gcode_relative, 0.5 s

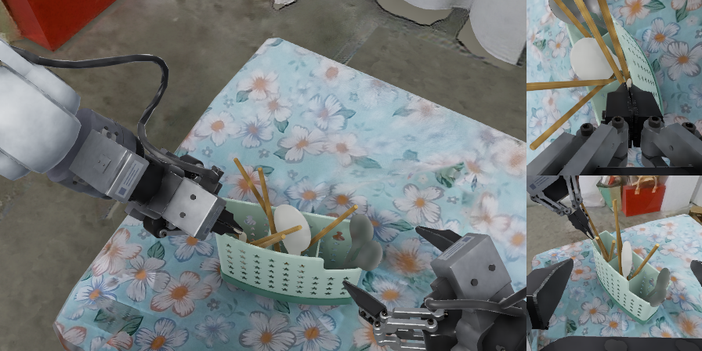R 469 -157 293, 31 85 -43, 94 -35 0, 95. L 464 14 192, 38 -49 -78, -90 2 -44, 3. Camera 159 -217 868, 47 30 -83, 54 -84 0

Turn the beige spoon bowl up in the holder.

T1 G91 G1 X0.0 Y0.0 Z0.0 A0.0 B0.0 C0.0 S95.4
T2 G91 G1 X6.5 Y7.2 Z72.4 A-3.8 B3.2 C-0.2 S0.0
